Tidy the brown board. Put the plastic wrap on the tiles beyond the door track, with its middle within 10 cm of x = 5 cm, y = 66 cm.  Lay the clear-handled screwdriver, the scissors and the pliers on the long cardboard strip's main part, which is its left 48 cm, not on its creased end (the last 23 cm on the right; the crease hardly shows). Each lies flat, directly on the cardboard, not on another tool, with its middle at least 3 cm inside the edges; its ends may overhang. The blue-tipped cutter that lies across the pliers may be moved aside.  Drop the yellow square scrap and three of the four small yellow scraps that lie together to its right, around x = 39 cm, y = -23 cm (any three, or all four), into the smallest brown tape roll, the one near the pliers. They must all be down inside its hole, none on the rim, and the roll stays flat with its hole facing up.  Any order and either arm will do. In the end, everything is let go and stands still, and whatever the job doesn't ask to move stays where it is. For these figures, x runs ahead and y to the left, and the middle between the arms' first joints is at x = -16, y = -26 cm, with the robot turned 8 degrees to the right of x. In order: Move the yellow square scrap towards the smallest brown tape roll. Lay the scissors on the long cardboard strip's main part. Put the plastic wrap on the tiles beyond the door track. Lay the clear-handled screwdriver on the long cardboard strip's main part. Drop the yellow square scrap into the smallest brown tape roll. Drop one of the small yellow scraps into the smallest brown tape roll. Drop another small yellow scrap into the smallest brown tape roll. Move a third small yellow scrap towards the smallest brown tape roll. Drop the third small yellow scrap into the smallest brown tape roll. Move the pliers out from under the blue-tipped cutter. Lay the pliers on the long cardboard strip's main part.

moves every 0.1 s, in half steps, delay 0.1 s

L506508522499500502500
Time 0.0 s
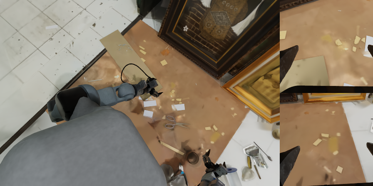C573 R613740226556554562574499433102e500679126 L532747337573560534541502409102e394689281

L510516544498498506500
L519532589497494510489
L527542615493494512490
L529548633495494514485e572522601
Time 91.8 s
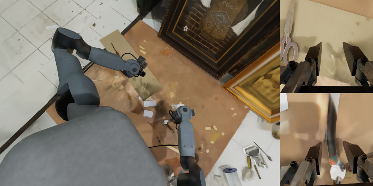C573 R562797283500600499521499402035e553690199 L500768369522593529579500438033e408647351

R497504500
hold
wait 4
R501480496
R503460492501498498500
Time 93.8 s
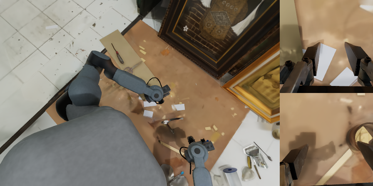C573 R586765236526596509532500405081e563663144 L536776316522597512549500413039e439678340

R541468408502492487516 L575532391498524509500e618528465
R533474418503494490510 L576534394498522509500e623516464
R522482447503496492509 L569542414501520506500
R516488457501498496505e483468470 L559550424501518506500
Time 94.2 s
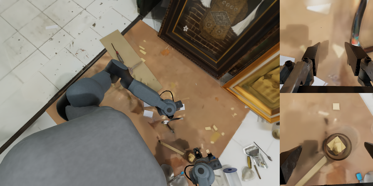C573 R595759219534593513537500407098e560648129 L552782292519598506534499406039e460685332

R502494487 L532550457501510506500
R502496491 L517540480500506503500e555484493
L503524502e534480511
L504508508
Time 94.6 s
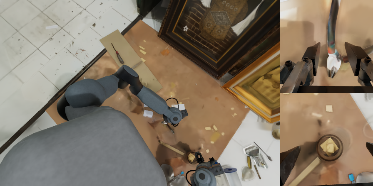C573 R596758215535593514537500407101e558644126 L557790283517599504527499404039e472686326

L503500502
hold
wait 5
L500514500500498500500
L500528497
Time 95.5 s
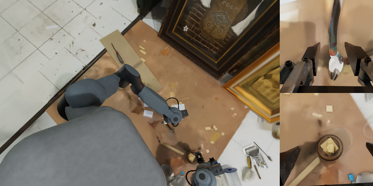C573 R596758215535593514538500407101e558644126 L558791283517598505527500404039e474684326

L497534498502498501500e521494495
L492536497e524490498
L498522503
L498514506
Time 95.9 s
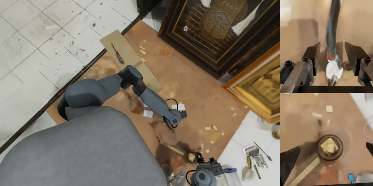C573 R596758215535593514538500407101e558644126 L558797283517598505528500404039e477684325

L499506502499498502462
L500502500500498500462e509492504
L500500500500500500473e508492506
L502500501500502500484
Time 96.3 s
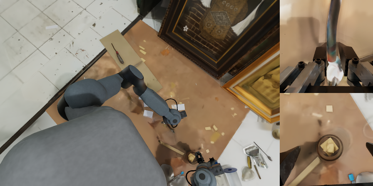C573 R596758215535593514538500407101e558644126 L558798283516598505529500404018e478683325

L500500500500500500484
L500500500500500500484
L500490500
L500480500
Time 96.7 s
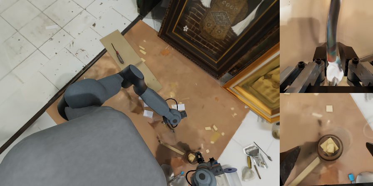C573 R596758215535593514538500407101e558644126 L558798283516598506529501404018e479683326

L501468498
L505462496e511476523
L505474496e513478517
L506488499
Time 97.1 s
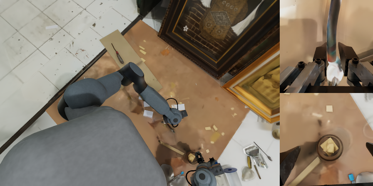C573 R596758215535593514538500407101e558644126 L558793283516599505529500404018e479681328

hold
hold
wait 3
L493480512500496500490
L485462524500492500490
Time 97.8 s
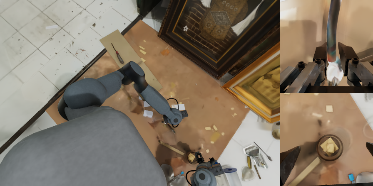C573 R596758215535593514538500407101e558644126 L557792283516599505529501404018e478679330

L466452559498480499490
L448450584498470499490
L433464604501464498490
L429474597498464499490
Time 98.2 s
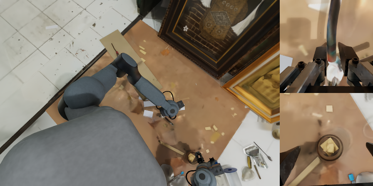C573 R596758215535593514538500407101e558644126 L549783298515598509545501411018e468675339

L424482596497464500490
L428484604500464500490
L428488604501464498490
L426492604498462499490e405478517
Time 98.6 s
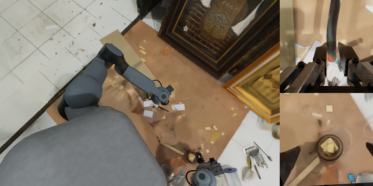C573 R596758215535593514538500407101e558644126 L534780320512598512567501426018e450669348

L424494606498462499490e410478511
L426496607500462500490
L426498607500462500490
L429498609500462500490
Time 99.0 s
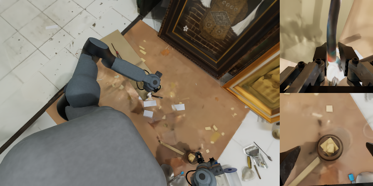C573 R596758215535593514538500407101e558644126 L518778341509599515584500446018e434663351

L424500616502462501490
L424502616501462498490e444476498
L422504616501462498490e448480494
L420504615500460500490
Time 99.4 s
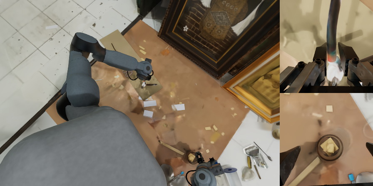C573 R596758215535593514538500407101e558644126 L504778363505599516596500470018e423657352

L422506616502460501490
L422506619502462501490
L419510619502462501490
L418510621502460501490
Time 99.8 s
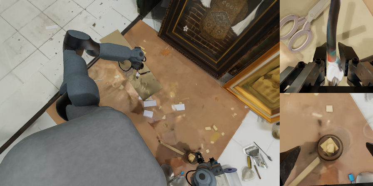C573 R596758215535593514538500407101e558644126 L489779385501599517600500497018e417653352

L418514618502460501490e496516492
L416518620502460501490e506526489
L417528615502460501490
L417534615502462501490
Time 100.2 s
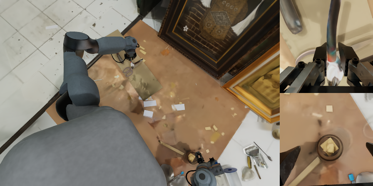C573 R596758215535593514538500407101e558644126 L474783407496599516597500524018e418656351

L431544600502466501490
L440550588502470501490
L461546553500482500490
L470536530502488501490
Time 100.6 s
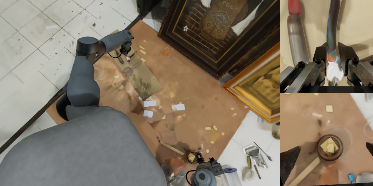C573 R596758215535593514538500407101e558644126 L463792424493599515590500543018e429664350

L479522515
L491512506
L496504505500500500516
L498502503500500500516
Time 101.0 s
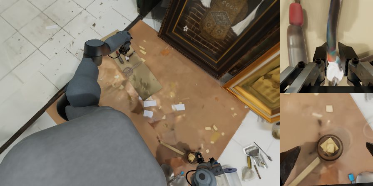C573 R596758215535593514538500407101e558644126 L460796426492598515589500546019e436667349

L497500500500500500514
hold
hold
L496502499
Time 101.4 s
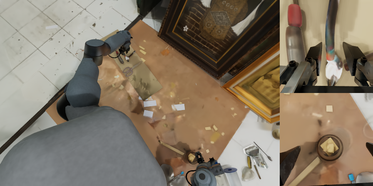C573 R596758215535593514538500407101e558644126 L461796427492598515589500546033e436667349

L496502499
hold
hold
hold
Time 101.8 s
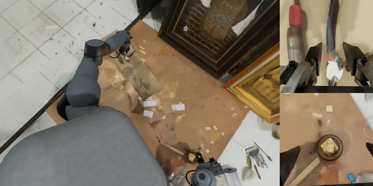C573 R596758215535593514538500407101e558644126 L460796427492598515589500546033e435667349

hold
L500478500
L501456498502502501500
L508414496506506502517
L519388484508510503517
L528378476514518505537
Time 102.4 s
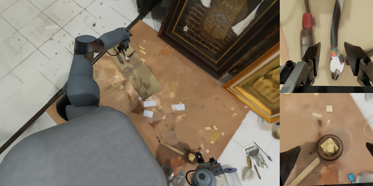C573 R596758215535593514538500407101e558644126 L458784427489598518589501546042e424660351

L534384468518522506528e417430501
L533408462516520505538e438444496
L532424467513518502525
L519450477510514503523
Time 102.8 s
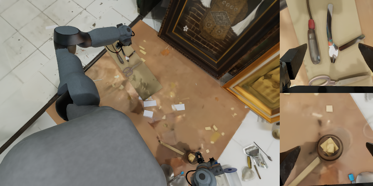C573 R596758215535593514538500407101e558644126 L462763423488594531594500535085e409646352

L513468485506508502512
L506488489502504501506
L502494497
hold
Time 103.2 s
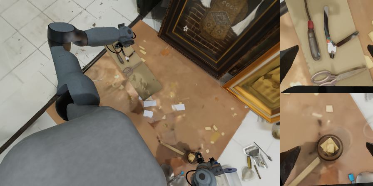C573 R596758215535593514538500407101e558644126 L464757421489593535595500530101e406641352

hold
hold
hold
hold
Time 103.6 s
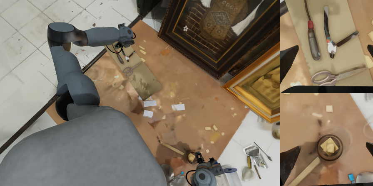C573 R596758215535593514538500407101e558644126 L464757421489593535595500530101e406641352

hold
hold
hold
hold
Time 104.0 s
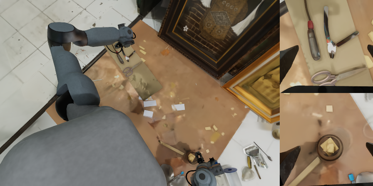C573 R596758215535593514538500407101e558644126 L464757421489593535595500530101e406641352

hold
hold
hold
hold
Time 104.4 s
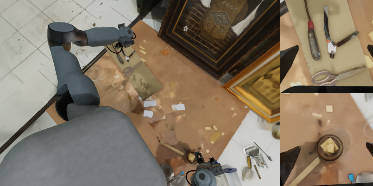C573 R596758215535593514538500407101e558644126 L464757421489593535595500530101e406641352

done
